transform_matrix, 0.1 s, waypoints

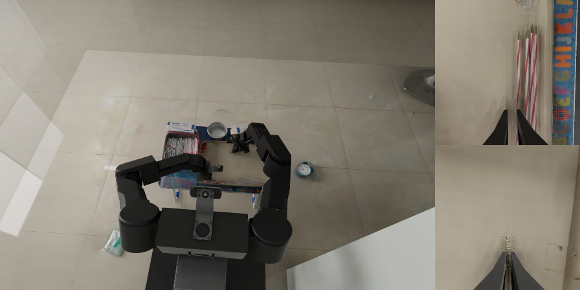R 546 -104 12, -9 48 -87, 98 20 0, 5. L 372 19 14, 0 -35 -94, -100 0 0, 8. Camera -180 -43 1248, 52 2 -85, 7 -100 1
right matrix: -0.172 0.981 -0.092 0.546 0.854 0.195 0.483 -0.104 0.492 0.004 -0.871 0.012; gripper: 0.005
left matrix: 0.006 -1.000 -0.002 0.372 -0.935 -0.005 -0.353 0.019 0.353 0.004 -0.935 0.014; gripper: 0.008

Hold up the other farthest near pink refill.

right matrix: -0.159 0.983 -0.089 0.544 0.852 0.183 0.490 -0.105 0.499 0.002 -0.867 0.010; gripper: 0.000
left matrix: 0.019 -1.000 0.005 0.375 -0.936 -0.019 -0.351 0.022 0.351 0.002 -0.936 0.013; gripper: 0.007
